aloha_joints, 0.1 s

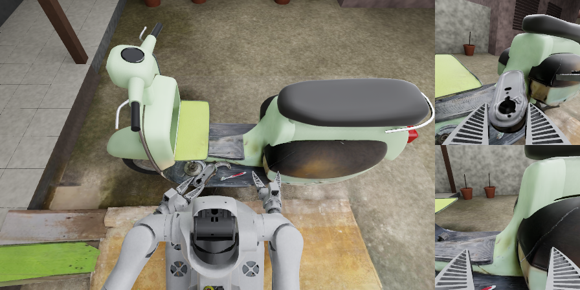R joints -127 3 8 -163 6 -16 5, 345 -265 309, 94 -2 -34, -2 -100 0, 119. L joints 130 25 -20 -155 -25 3 -25, 287 88 322, 73 -63 -26, -62 -77 13, 59. Camera -185 -4 1423, 54 -1 -84, -1 -100 1
[2.269, 0.433, -0.347, -2.704, -0.441, 0.046, -0.428, 0.49, -2.215, 0.059, 0.148, -2.847, 0.099, -0.273, 0.093, 0.99]

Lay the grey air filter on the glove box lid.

[2.267, 0.427, -0.417, -2.761, -0.541, 0.110, -0.422, 0.43, -2.215, 0.059, 0.148, -2.847, 0.099, -0.273, 0.093, 0.99]
